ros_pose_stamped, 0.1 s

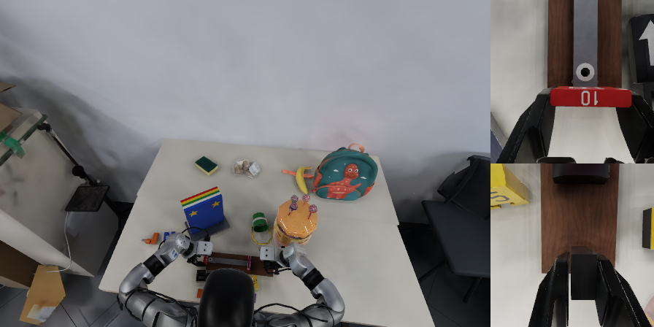R 254 -133 31, 0 43 -90, 100 -1 0, 14. L 256 123 28, 0 -51 -86, -100 1 -1, 45. Camera -78 -38 1030, 64 3 -77, 8 -100 3
right_pose: {position: {x: 0.2540, y: -0.1332, z: 0.0308}, orientation: {x: -0.694, y: -0.686, z: -0.155, w: 0.154}}
right_gripper: {position: 0.0140}
left_pose: {position: {x: 0.2564, y: 0.1226, z: 0.0276}, orientation: {x: 0.676, y: -0.687, z: 0.189, w: 0.188}}
left_gripper: {position: 0.0448}

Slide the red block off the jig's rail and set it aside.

right_pose: {position: {x: 0.2538, y: -0.1335, z: 0.0308}, orientation: {x: -0.694, y: -0.686, z: -0.155, w: 0.154}}
right_gripper: {position: 0.0000}
left_pose: {position: {x: 0.2574, y: 0.1357, z: 0.0265}, orientation: {x: 0.683, y: -0.680, z: 0.187, w: 0.189}}
left_gripper: {position: 0.0403}
